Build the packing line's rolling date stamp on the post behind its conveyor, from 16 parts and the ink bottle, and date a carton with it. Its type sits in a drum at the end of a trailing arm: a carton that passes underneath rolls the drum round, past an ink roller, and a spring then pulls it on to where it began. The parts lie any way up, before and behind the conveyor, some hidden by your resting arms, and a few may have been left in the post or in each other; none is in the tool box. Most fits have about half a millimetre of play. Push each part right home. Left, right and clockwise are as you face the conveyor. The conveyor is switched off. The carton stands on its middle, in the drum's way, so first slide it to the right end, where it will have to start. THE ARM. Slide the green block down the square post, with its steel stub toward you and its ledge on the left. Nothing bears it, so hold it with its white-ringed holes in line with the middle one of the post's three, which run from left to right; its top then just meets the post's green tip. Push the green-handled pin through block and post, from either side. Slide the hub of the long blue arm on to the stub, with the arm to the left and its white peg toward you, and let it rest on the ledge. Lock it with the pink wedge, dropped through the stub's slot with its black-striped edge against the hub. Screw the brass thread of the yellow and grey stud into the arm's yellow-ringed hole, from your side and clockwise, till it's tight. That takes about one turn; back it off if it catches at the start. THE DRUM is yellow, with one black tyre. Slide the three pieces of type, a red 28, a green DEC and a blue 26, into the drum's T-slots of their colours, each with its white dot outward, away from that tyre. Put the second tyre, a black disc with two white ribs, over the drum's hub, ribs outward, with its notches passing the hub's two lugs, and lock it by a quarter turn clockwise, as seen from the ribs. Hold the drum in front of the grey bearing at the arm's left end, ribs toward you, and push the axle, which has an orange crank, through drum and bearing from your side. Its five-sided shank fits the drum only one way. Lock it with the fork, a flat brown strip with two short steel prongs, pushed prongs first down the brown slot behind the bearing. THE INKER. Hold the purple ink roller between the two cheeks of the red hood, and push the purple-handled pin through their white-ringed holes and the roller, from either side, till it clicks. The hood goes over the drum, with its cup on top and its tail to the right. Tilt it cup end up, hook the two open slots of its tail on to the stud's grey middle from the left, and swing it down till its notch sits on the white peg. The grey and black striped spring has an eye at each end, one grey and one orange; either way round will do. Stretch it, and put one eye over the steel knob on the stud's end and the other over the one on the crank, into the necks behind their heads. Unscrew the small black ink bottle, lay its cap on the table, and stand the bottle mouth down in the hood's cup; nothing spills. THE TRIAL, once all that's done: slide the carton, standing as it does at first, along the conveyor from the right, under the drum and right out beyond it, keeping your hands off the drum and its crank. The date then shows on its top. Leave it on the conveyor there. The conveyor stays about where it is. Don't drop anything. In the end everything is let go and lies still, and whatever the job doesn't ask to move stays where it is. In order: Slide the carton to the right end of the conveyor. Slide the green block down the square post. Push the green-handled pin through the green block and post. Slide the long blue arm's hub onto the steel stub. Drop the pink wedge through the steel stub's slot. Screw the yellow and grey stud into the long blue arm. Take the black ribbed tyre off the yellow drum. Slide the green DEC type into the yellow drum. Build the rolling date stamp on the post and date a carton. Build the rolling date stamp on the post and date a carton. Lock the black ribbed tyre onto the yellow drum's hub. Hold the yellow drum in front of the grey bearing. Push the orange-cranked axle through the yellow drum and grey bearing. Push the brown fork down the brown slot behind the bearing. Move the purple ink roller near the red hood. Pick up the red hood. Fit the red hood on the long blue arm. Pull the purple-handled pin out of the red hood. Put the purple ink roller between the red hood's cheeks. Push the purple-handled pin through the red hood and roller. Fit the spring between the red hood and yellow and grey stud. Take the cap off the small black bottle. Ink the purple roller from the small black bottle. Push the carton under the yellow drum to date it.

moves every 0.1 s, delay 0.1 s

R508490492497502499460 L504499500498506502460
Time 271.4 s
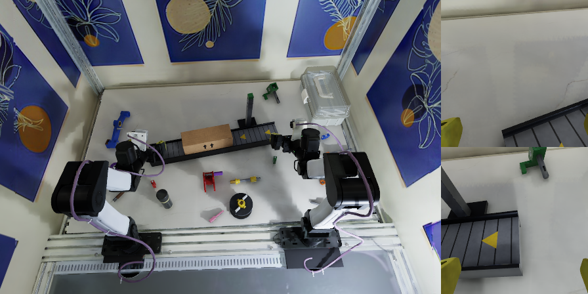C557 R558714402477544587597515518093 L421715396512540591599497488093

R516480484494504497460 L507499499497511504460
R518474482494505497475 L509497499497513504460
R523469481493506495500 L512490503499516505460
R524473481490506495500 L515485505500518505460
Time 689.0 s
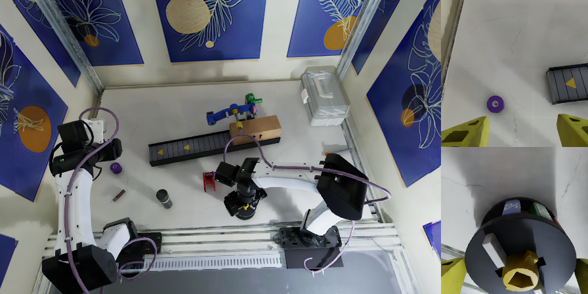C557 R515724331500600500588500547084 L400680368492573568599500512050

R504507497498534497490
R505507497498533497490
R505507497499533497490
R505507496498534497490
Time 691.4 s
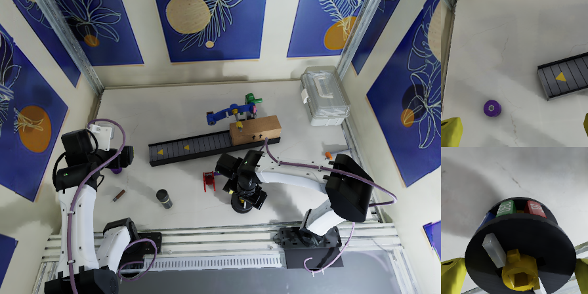C557 R513717335495600503587506452084 L406678364497567574600508497092

R499461529519482509490 L531478502518524510500
R495458533521480511490 L533475501520525511500
R490457534523479512490 L533475501521526511500
R487458534524479513490 L533476501521526511500
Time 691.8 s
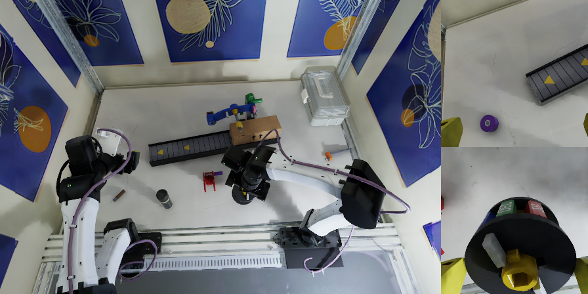C557 R515710341488598512592516465084 L414676362506559581596518480092

R484458534525479514490 L533477500521526511500
R482458533526479515490 L534477500522527511500
R481459531527479515490 L534477499522527511500
R481462529527479514490 L535477498522527511500
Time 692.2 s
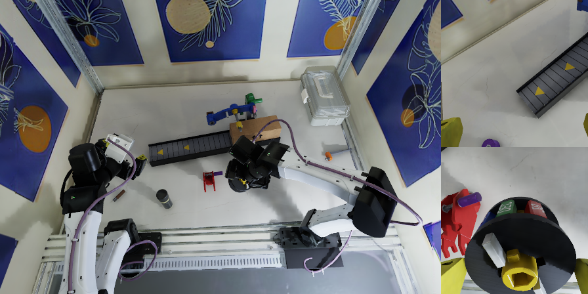C557 R513703348475593525594529486084 L421674361519548586588531463092

R479462527527479515490 L536478497522527511500
R476460526527479516490 L536478495523527511500
R473457524527478518490 L535478494523526511500
R471455523527478519490 L535478494524526511500
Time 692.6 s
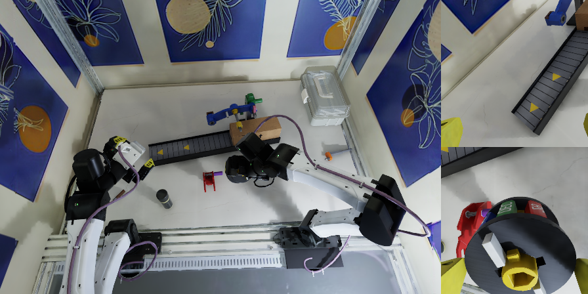C557 R511699354463586535593536507084 L430673360534540585574545450092

R469453522528477520490 L535478493524526511500
R468451520529477520490 L534480493524526511500
R467449519529477521490 L534480492524526511500
R466446518530477522490 L534481491524526510500
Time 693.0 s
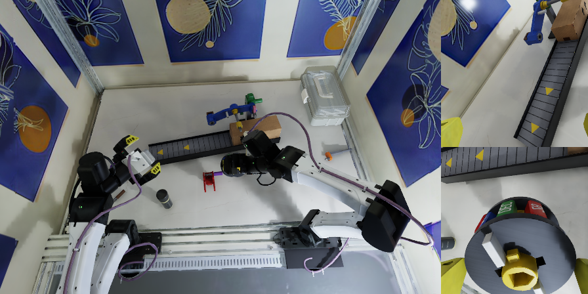C557 R507697358449577539586542529084 L439672358549532581556559443092

R466443517531477522490 L534482489524527510500
R465442515532476523490 L534483488524526510500
R465440514532476523490 L534485488524526510500
R465439512533476523490 L534488488524526509500
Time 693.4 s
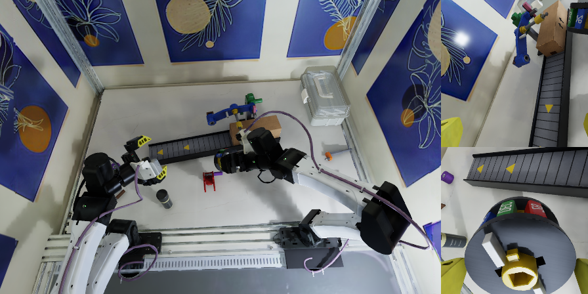C557 R502694361435565539574545549084 L447671356563526573536573442092

R465440510533476523490 L532492489523526509500
R465443508533476523490 L532494489522526509500
R466447506533476522490 L532495489522526509500
R467447503533476522490 L533496488523526509500
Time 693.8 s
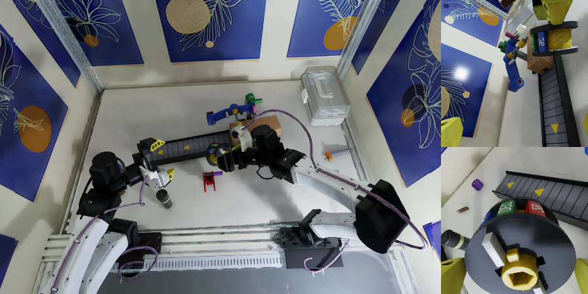C557 R496689363421550535558543569084 L456672353576524561516584448092

R467445500534476522490 L524494490519520506500
R468444498535476523490 L515491492514513503500
R468445493535476523490 L508488495511508500500
R469447490535476523490 L506488495508507499500
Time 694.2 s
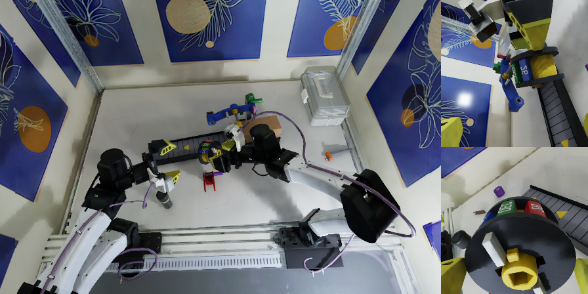C557 R488687364410536526539537584084 L461674352582524552502590456092

R471449487534476523490 L506489495507506498500
R472450484533478522490 L506490495506506498500
R477452484530481520490 L504492497505504499500
R481454484527484519490 L503495497503503499500
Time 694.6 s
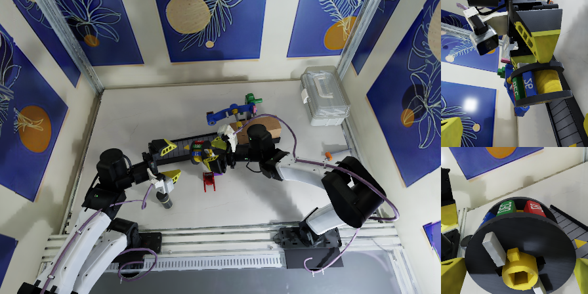C557 R482685363404522515521527594084 L462672351584521550501592460092

R483457483525485517490 L502498498
R484460482523487516490
R485463483521488515490
R485463483521488514490
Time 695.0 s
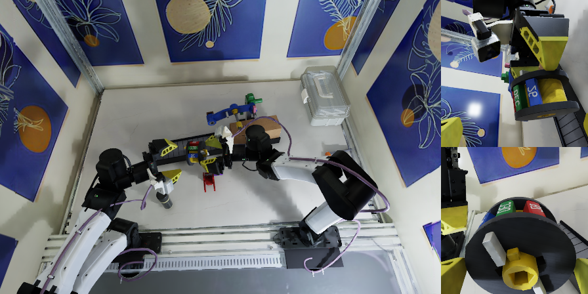C557 R478683361401514508511518598084 L463671351585519548501593463092

R486465484520489514490
R488465486519490513490
R491464488517492513490
R493463490516493512490
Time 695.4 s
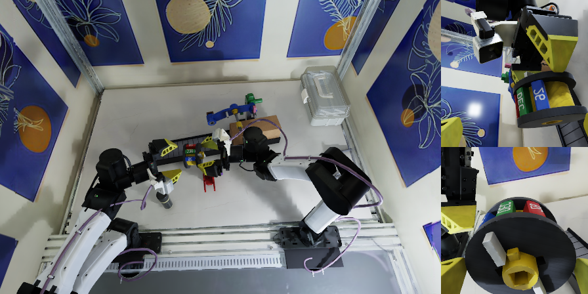C557 R476683359401511503505514599084 L463671351585519548501593463092

R493463490515494512490
R494465491514494511490
R494466491514495511490
R494468493513496510490
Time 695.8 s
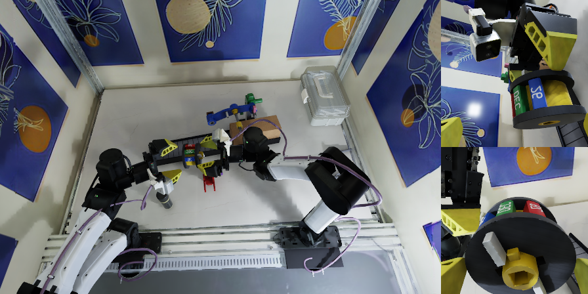C557 R475681358400508501502511599084 L463671351586519548501593463092

R496472496511497508490
R498476499509499507490
R499482501506500505490
R500488501504501503490
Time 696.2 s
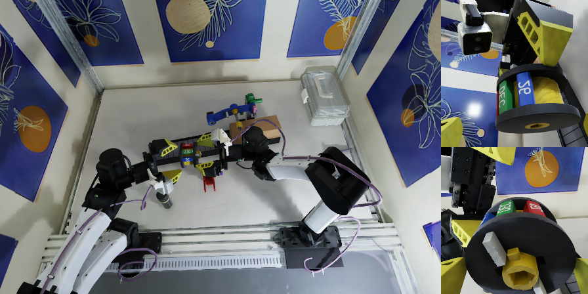C557 R474676357400502498498503600084 L463671351586519548501593463092

R501493501
R501496501
R501497501
R501497500
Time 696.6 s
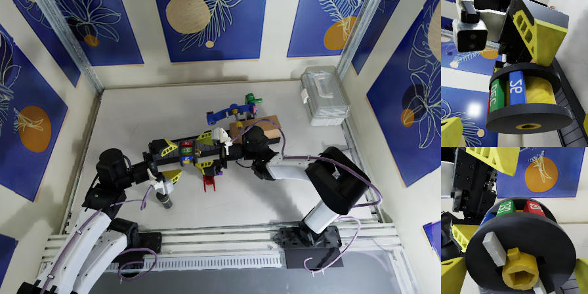C557 R474675357400501498498500600084 L463671351586519548501593463092

R501497501
R501498501
hold
R500502501
R500503501
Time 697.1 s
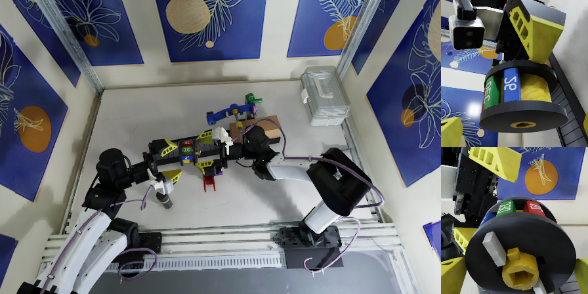C557 R474673357400500498498499600084 L463671351585519548501593463092

R500503501
R500503500
R500503500
R500503500
R500503500
R500502500
R500502500 L506502504496499500500
R500502500 L510503507493499500500
L512503510492499499500
L510499513493497499500
L506492511497497498500
